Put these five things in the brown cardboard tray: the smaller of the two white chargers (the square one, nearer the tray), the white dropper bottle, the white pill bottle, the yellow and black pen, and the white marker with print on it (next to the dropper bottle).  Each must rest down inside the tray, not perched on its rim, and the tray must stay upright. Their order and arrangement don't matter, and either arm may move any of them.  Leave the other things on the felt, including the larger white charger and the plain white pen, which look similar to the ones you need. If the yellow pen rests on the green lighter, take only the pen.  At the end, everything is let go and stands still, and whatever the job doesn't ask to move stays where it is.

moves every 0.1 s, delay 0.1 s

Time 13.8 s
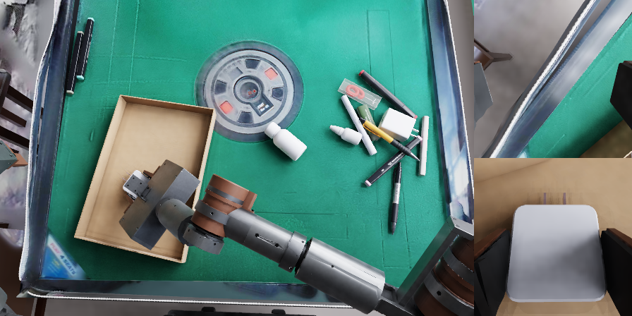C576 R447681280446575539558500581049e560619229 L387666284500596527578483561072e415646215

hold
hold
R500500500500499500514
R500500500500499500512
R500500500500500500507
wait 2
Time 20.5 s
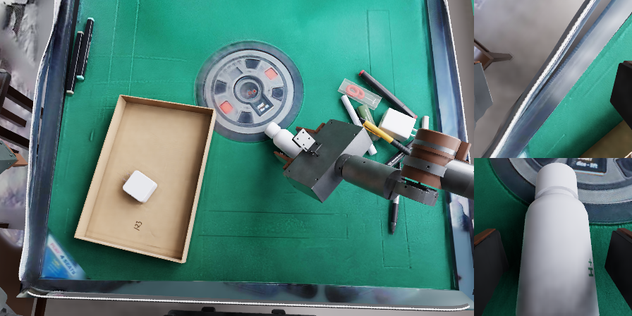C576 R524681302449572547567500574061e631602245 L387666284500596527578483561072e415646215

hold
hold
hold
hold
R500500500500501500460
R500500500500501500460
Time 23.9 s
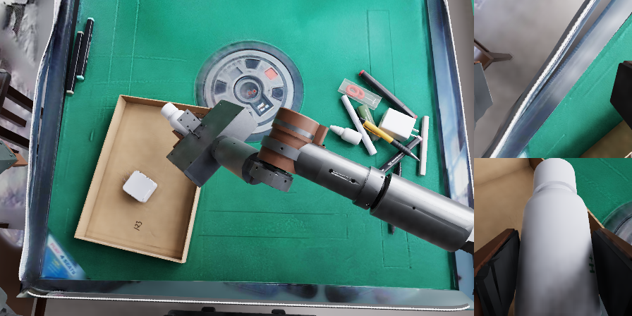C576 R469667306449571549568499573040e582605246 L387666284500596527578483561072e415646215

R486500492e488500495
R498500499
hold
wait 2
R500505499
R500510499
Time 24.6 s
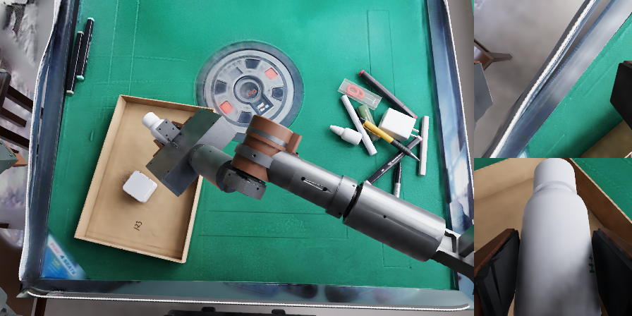C576 R463667303449572547567500574040e574605244 L387666284500596527578483561072e415646215

R500511500
R500510500
R500509499
R500508499
R500506500
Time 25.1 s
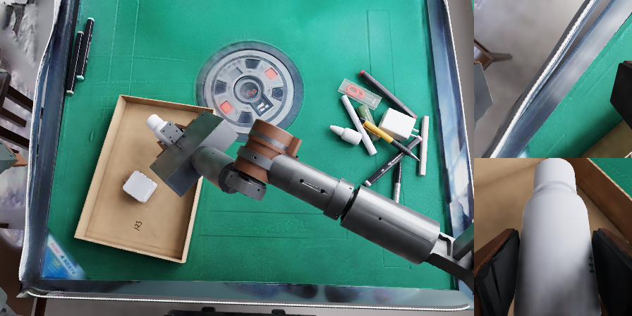C576 R464672304449572547568500573040e573607243 L387666284500596527578483561072e415646215

R500505500
R500506500
R500506499
R500505499
R499504500
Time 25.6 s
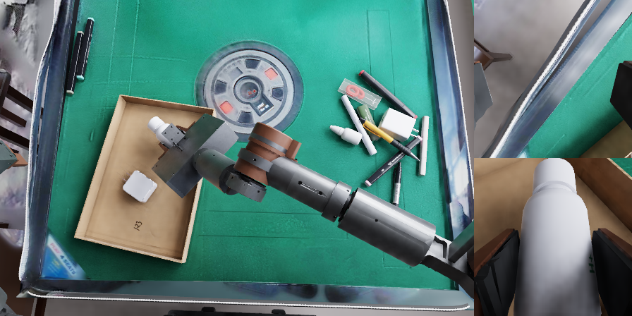C576 R464675304449572547568500573040e573608242 L387666284500596527578483561072e415646215

R499504500
R500504500
R500503500
R500503500
R500503499
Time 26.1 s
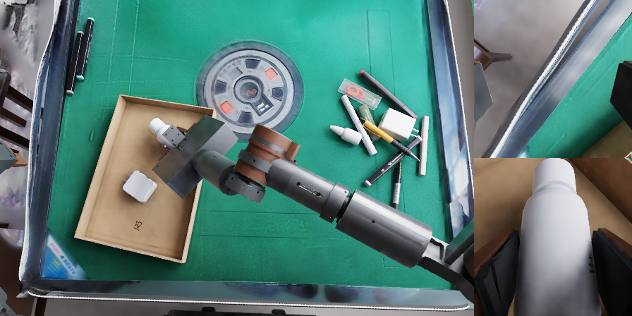C576 R464677304449572547568500573040e572609241 L387666284500596527578483561072e415646215

R500502499
R500502500
R500502500
R500503500
R500503500
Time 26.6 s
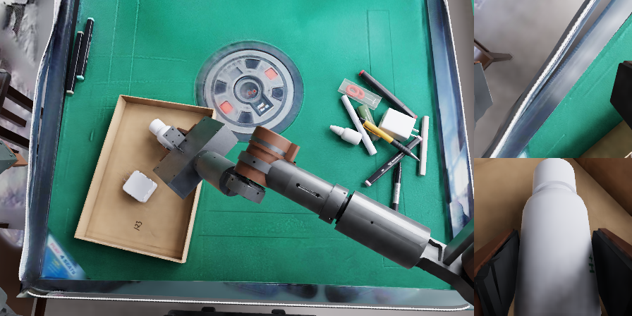C576 R464678303449572547568500573040e572610241 L387666284500596527578483561072e415646215

R500503500
R500502500
R500502500
R500502500
hold
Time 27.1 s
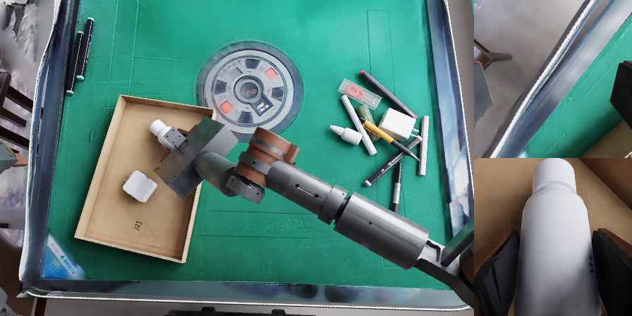C576 R464680303449572547568500573040e571610240 L387666284500596527578483561072e415646215

hold
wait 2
R500500500500500500514
R500500500500500500512
R500500500500500500508
hold
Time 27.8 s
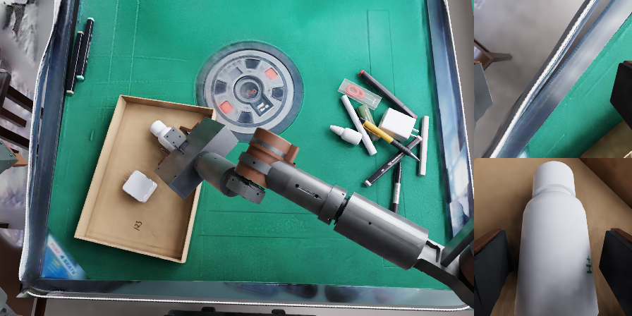C576 R464680303449572547568500573053e571610240 L387666284500596527578483561072e415646215

hold
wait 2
R500494500
R500488500
R500486500
R500486501
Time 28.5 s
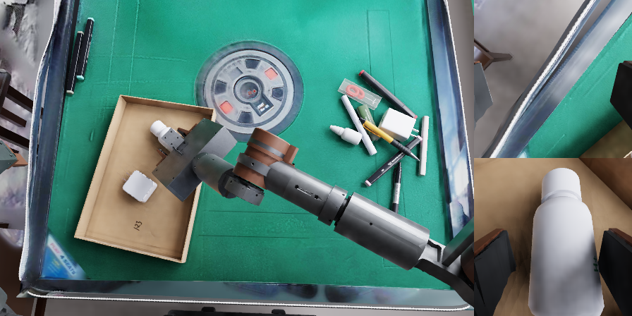C576 R463678302449572546567500574052e572610241 L387666284500596527578483561072e415646215

R500485501
R500489501
R500490500
R500487500
R500485501
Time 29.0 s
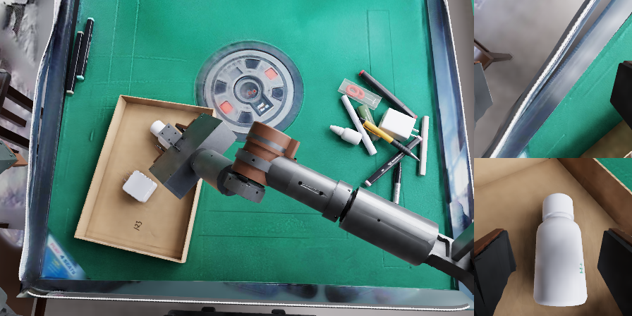C576 R463671303449572547567500574052e573607243 L387666284500596527578483561072e415646215

R500485500
R500485500
R500490501
R500496501
hold
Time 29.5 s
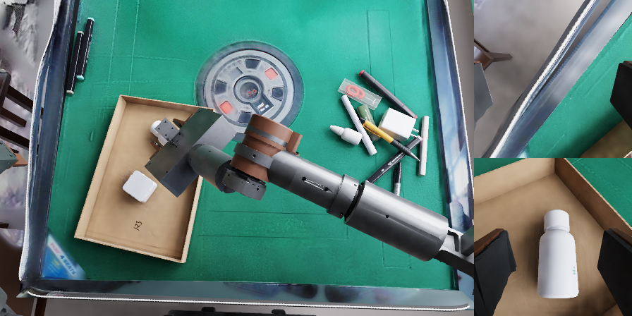C576 R463665303449572547567500574052e575604245 L387666284500596527578483561072e415646215

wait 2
R506501503500500499500e503499502
R523505510500500497500e515498506
R546509519499501494500e531496512
R570512526498501491500e546494515
R588513528497501489500e559491516
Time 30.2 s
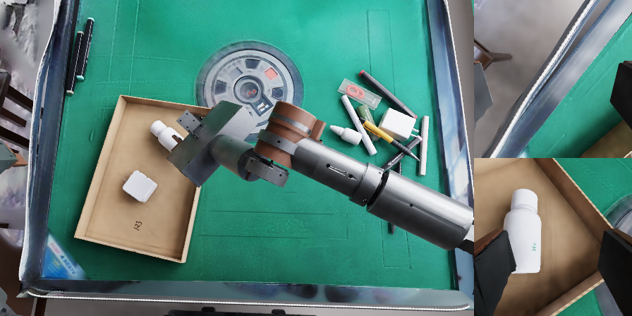C576 R477668307454576546568497574051e584603247 L387666284500596527578483561072e415646215

R603514525495501488500e569487513
R613512517494501488500e576483509
R619509507492501488500e580480502
R620506497491501488500e579478495
R614502487490501490500e576476488
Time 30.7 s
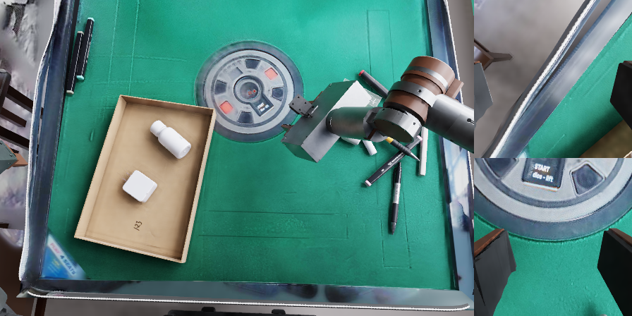C576 R533674312471589535566492574051e620595250 L387666284500596527578483561072e415646215

R604500478489500492500e570476482
R590497473490501494500e560479479
R572496472491501495500e548482479
R552496477493500497500e534486483
R530497486496500499500e520492489
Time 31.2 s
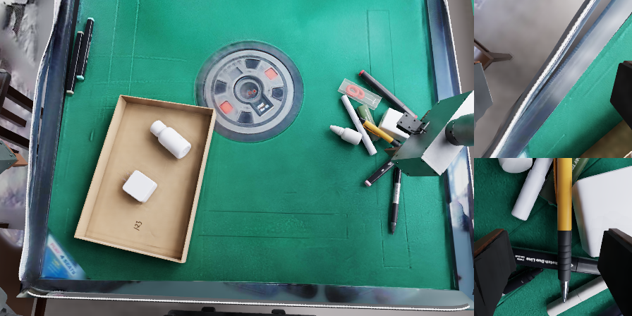C576 R580673298483597517566499575051e651584241 L387666284500596527578483561072e415646215

R511499495e508497496
R502500499
hold
hold
hold
R500503500500500500476
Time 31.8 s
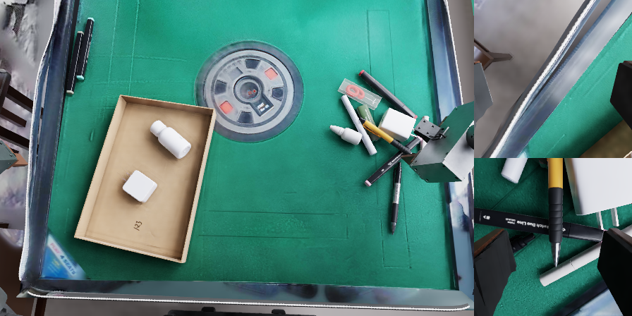C576 R585673295483597515566500575051e655583238 L387666284500596527578483561072e415646215

R500507500500500500476
R500508501501500500491
R499507501
R500506500
R500504500500499500500
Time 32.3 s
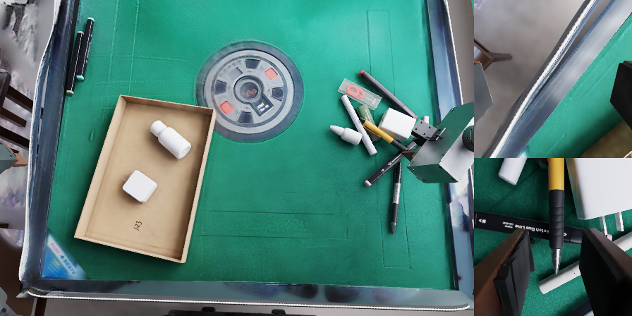C576 R584675296483597516566500575028e655584238 L387666284500596527578483561072e415646215

R500504500
R500505500
R500505500
R499504500
R499504500
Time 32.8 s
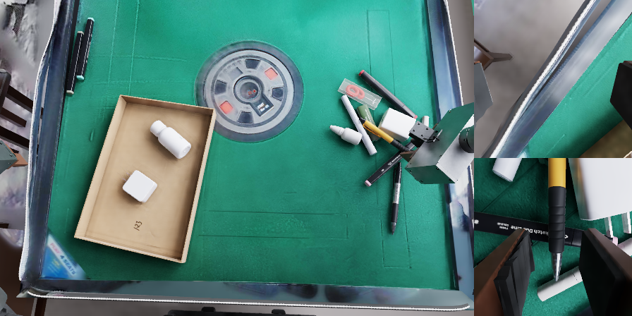C576 R584677296482597516565500576028e655585238 L387666284500596527578483561072e415646215

R500503501
R500503500
R500503500
R500503500
R500502500
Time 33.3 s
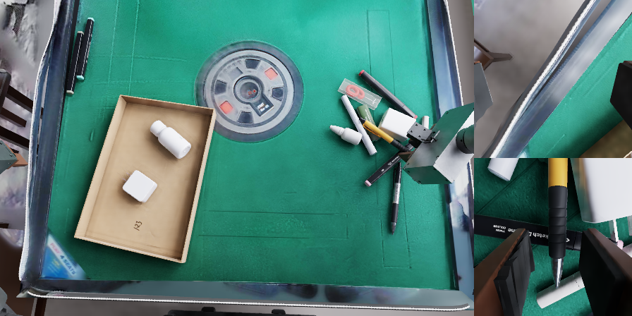C576 R584678296482597516565500576028e654586238 L387666284500596527578483561072e415646215

R500502500
R500503500
R500503500
R500502500
R500502500
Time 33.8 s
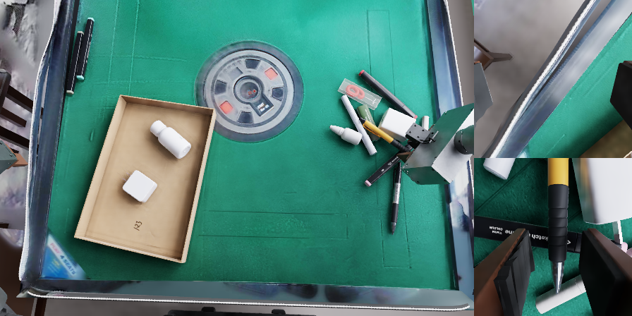C576 R584680296482597516565500576028e654586238 L387666284500596527578483561072e415646215

R500503501
R500503501
hold
hold
hold
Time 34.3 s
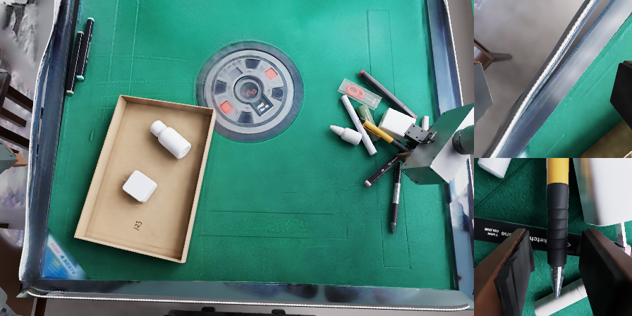C576 R584681296483597516565500576028e653587238 L387666284500596527578483561072e415646215

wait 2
R500500500500500500472
R500500500500500500472
R500500500500500500489
R500500500500500500489
R500500500500500500489
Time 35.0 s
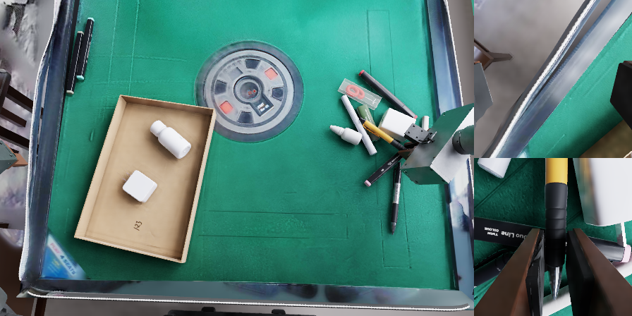C576 R584681296483597516565500576012e654586238 L387666284500596527578483561072e415646215

R500494500
R500488500
R500485500
R500485500
R500485501
R500486501
